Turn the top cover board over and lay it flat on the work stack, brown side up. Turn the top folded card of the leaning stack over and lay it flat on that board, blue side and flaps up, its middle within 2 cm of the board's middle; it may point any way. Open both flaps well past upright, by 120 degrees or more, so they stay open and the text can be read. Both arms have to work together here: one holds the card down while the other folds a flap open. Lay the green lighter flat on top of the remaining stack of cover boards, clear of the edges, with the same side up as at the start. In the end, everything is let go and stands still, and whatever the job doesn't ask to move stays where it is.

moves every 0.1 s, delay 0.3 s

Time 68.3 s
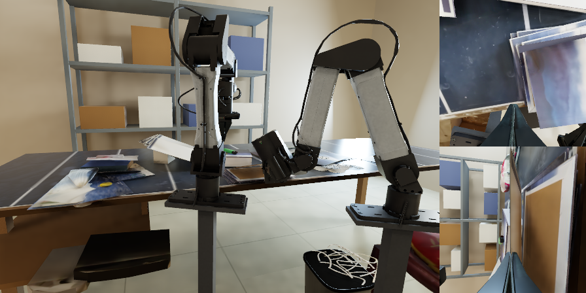C510 R540550453508515599509598484002 L501533468498600508599501515000

R498504497505500506499 L531529510498481497500
R498504497504500506499 L527526508498484497500
R498506497504500505499 L524531508498488497500
R498506497504500505499 L519534509500492497500
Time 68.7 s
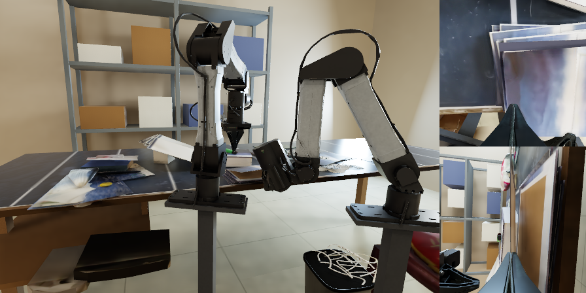C510 R539553451508511599509599488001 L510542470497600503595502530000

R498507497503500504499 L516536508500495497500
R498505498502500503499 L513534508500497497500
R497503498 L510527508501498496500
R497502499 L508522507502499496500
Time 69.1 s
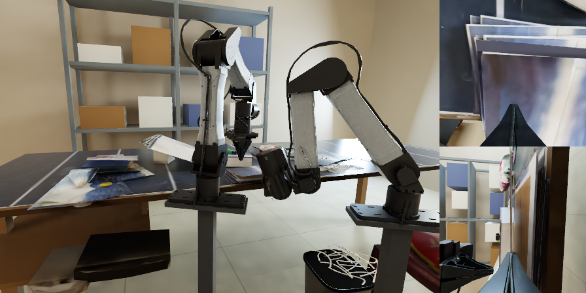C510 R540557450508508599506599491001 L516551471496600500592503539000

R497501498500499500514 L507515506501499497500
R498501497500499500511 L506510505
R500500492500499500511 L506507504
R501498488 L505505502
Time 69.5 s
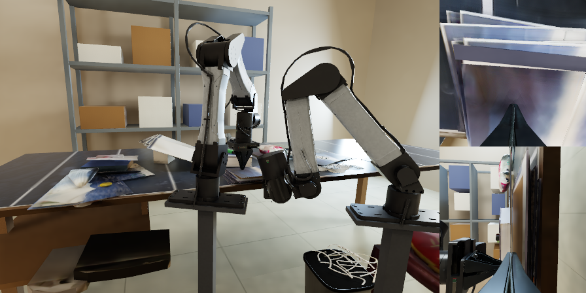C510 R540558450508507599504600492002 L517559471497600501591502541000

R502497486498498498500 L505505502
R502494487496496495500 L504505501
R501491491493494492500 L504504501
R499493492491492489500 L503503501
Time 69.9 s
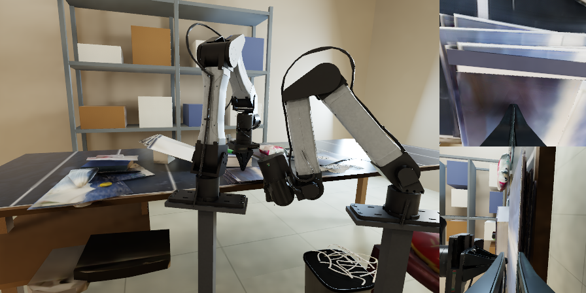C510 R541560448507508599509599491014 L518559472498600502591501541000

R498499493489489486496 L502503501
R497502492487488483500 L502503500
R498504493484486485500 L502503500
R496503495482485488500 L502503500
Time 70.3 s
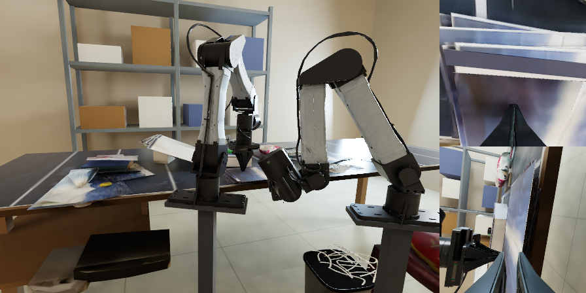C510 R542557444502515599523596485013 L518560472498600501591502541000

R498505496480485490500 L502503500
R499507497478485491500 L502503500
R500508497477484492500 L502503500
R499508496476483492500 L502503500
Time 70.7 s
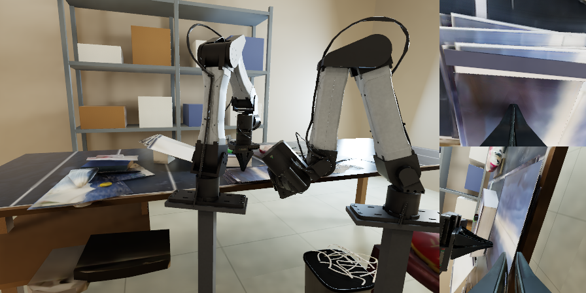C510 R542557443494528596537590476011 L518560472498600501591502541000

R499509495476483493500 L502503500
R498509493476482493500 L502503500
R496507492476482493500 L502502500
R494504493476482494500 L502503500
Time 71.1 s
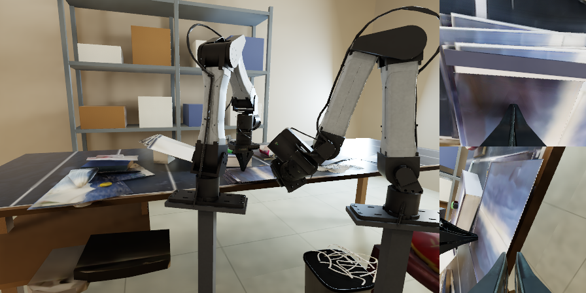C510 R544559444485551585550578462011 L518560472497600501591502541000

R491500494477482496500 L502503500
R492499493477482496500 L502503500
R493499492477482496495 L502503500
R493498492477482497495 L502503500
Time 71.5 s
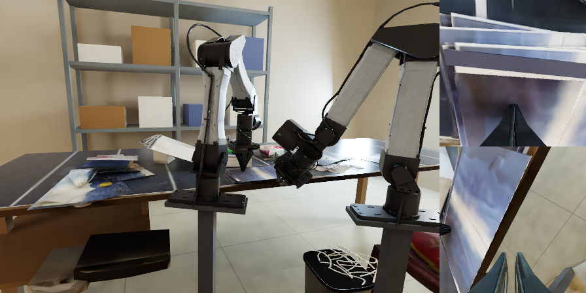C510 R546562443481571568563562453011 L518560472497600501591502541000

R493496492477483497500 L502503500
R494496492478483497500 L502503500
R494498491477482497496 L502503500
R497500491477483496500 L502503500
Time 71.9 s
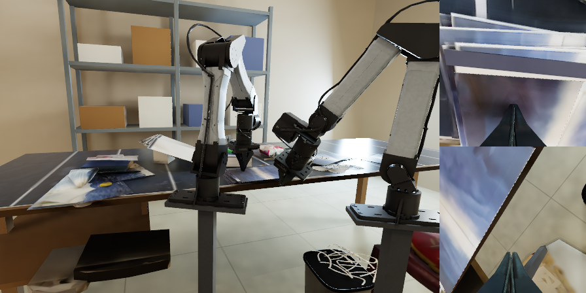C510 R547563443479584550572548450002 L518560472497600501591502541000

R496500493481486498500 L502502500
R494499496486489499500 L502503500
R493498498490492501500 L502503500
R493496501494495502500 L502503500
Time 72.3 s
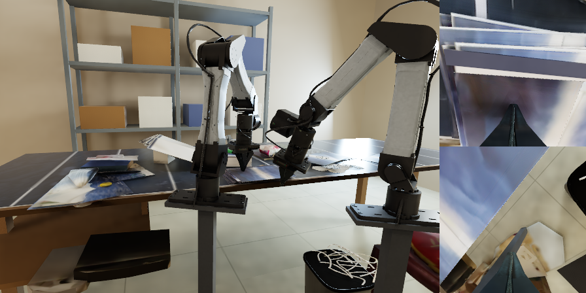C510 R548564442480595524583530453000 L518560472497600501591502541000

R493493502498497504500 L502503500
R492491503500499504500 L502503500
R491491504501500504500 L502503500
R492491505501501504500 L502502500
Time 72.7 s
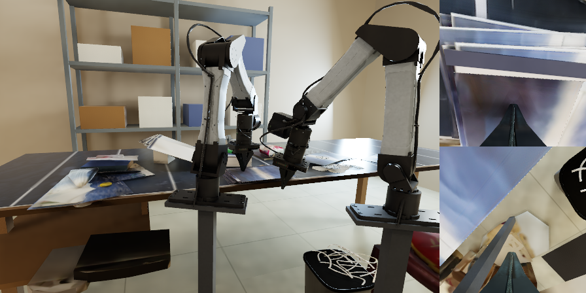C510 R548566441481597514587523456000 L518560472497600501591502541000

R492491506501501504500 L502503500
R494493505501501503500 L502503500
R497495503 L502503500
R499497502 L502503500
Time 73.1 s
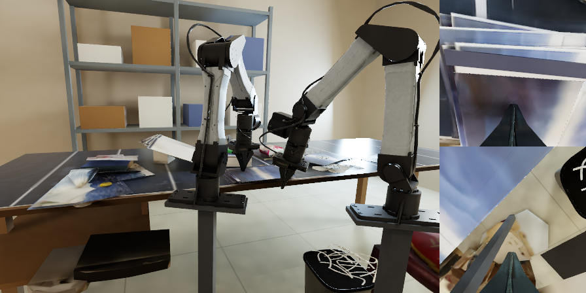C510 R547565441480597513587524457000 L518560472497600501591502541000

R500498501 L502503500
R500498501 L502503500
R500498501 L502503500
R500498501 L502503500
L502503500
L502503500
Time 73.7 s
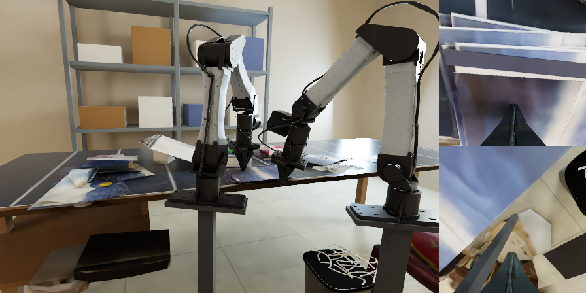C510 R546564442478597514586526457000 L518560472497600501591502541000

L502503500
L502503500
L499507493496500500500
L497512486493500501500
L494517479489500502500
L492521473487500503500
R498500507500501500500 L490526466484500504500
R497500512500502500500 L488529461481500505500
R497501512 L487530460481500506500
R498506510499502499500 L488528462482500505500
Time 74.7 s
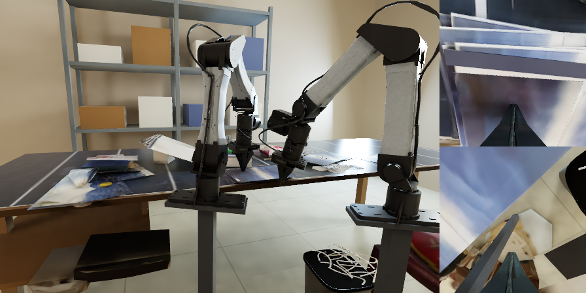C510 R546564442478596514586526457000 L518560472497600501591502541000

R500510507498501498500 L489526463482500505500
R500509506498501498500 L489526463482500505500
R499508507 L489526463482500505500
R499508506 L489526463483500505500
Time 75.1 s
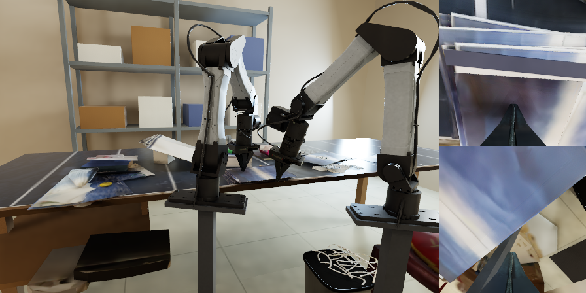C510 R544562447476596517584529455000 L518560472497600501591502541000

R500508505 L489526463483500504500
R499509507 L489526463483500504500
R498509510 L489526463483500504500
R498508512 L489526463483500505500
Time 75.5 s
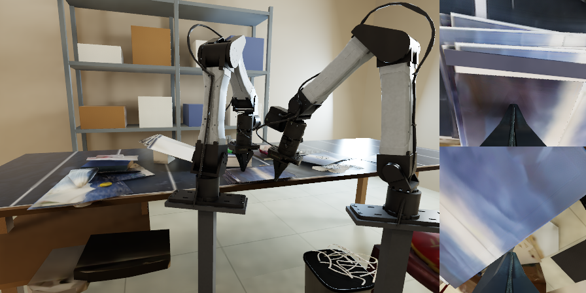C510 R544562448477596516584528454000 L518560472497600501591502541000

R498508512 L489526463483500505500
R498508511 L489526463483500504500
R498509512503499500500 L489526463483500504500
R498509512503499500500 L489526463483501504500
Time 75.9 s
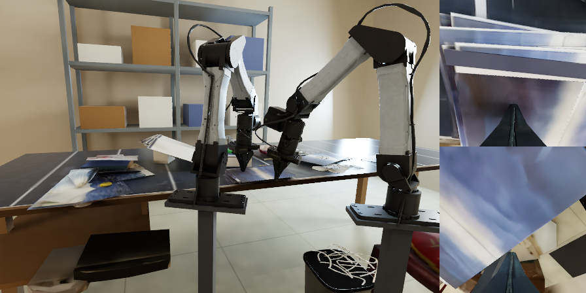C510 R544562448478597512584526453000 L518560472497600501591502541000

R497508512503499499500 L489526462483500505500
R498508511504500499500 L489526463483500504500
R498508511504500499500 L489526463483500504500
R498508511505500500500 L489526463483501504500
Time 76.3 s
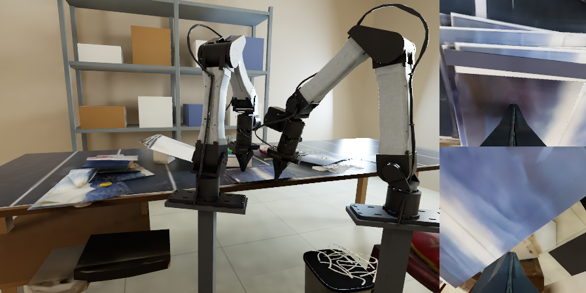C510 R544562448477597512584525453000 L518560472497600501591502541000

R498508511505500500500 L489526463483501504500
R499508508505500500500 L489526463483501504500
R500508504505500500500 L489526463483500504500
R501509501504500500500 L489526462483500505500
R502509498504500500500 L489526463483500505500
R502509498504500499500 L489526463483501504500
R502509498503500499500 L489526463483501504500
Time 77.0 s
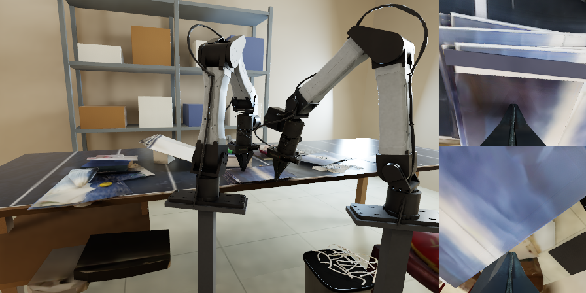C510 R544562448477597511584525453000 L518560472497600501591502541000

R502509501502501498500 L489526463483500504500
R502509503502501498500 L489526463483500504500
R501509506502501498500 L489526463483501504500
R500509508502500498500 L489526463483501504500
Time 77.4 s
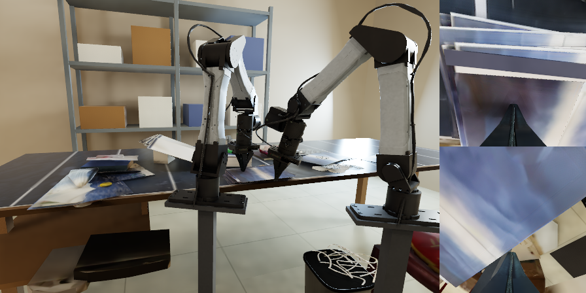C510 R544562448476596513584528453000 L518560472497600501591502541000

R498509509502500498500 L489526463483501504500
R498509512502500498500 L489526463483501505500
R498509512502500498500 L489525463483500504500
R498509511503500499500 L489526463483500504500
R498508511504500499500 L489526463483501504500
R497509512504500500500 L489526463483501504500
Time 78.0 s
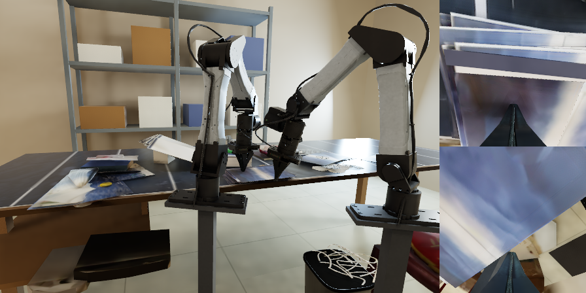C510 R544562448477597512584526453000 L518560472497600501591502541000

R497509512504500500500 L489526463483501504500
R498509511504500500500 L489526463483500505500
R498508512504500500500 L489526463483500505500
R498508512504500500500 L489526463483501504500
R499508507504500500500 L489526463483501504500
R500508504504500500500 L489526462483501505500
R501508501504500500500 L489526463483501504500
R501508501504500500500 L489526463483500504500
R502508499504500499500 L489526463483501504500
R502509496503500499500 L489526463483501505500
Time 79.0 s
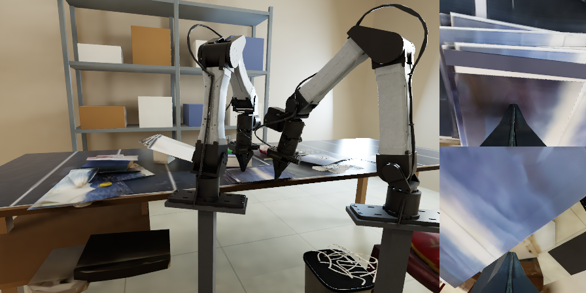C510 R544562448477597511585525453000 L518560472497600501591502541000

R504509493503501498500 L489526463483501504500
R504509494502501498500 L489526463483501504500
R504510494 L489526463483500504500
R503508495 L489526463483501505500
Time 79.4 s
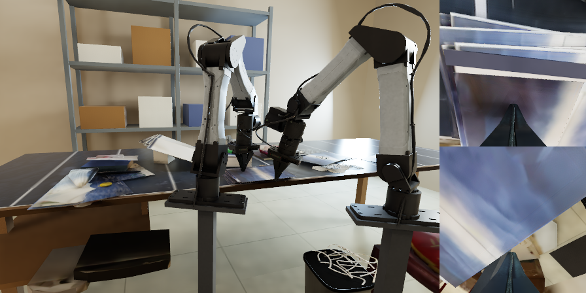C510 R544562448476596513584527454000 L518560472497600501591502541000

R502507494 L489526463483501504500
R502507495 L489526463483501504500
R502507494 L489526463483501504500
R502507494 L489526463483501504500
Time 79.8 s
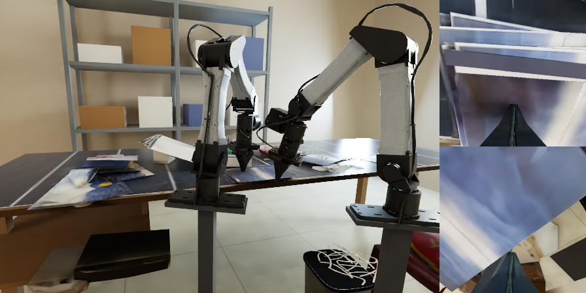C510 R544563448477596515584528453000 L518560472497600501591502541000

R502507494 L489526463483501504500
R502505495 L489526462483500505500
R501503496 L489526463483500504500
R501502497 L489526463483501504500
R501502497 L489526463483501504500
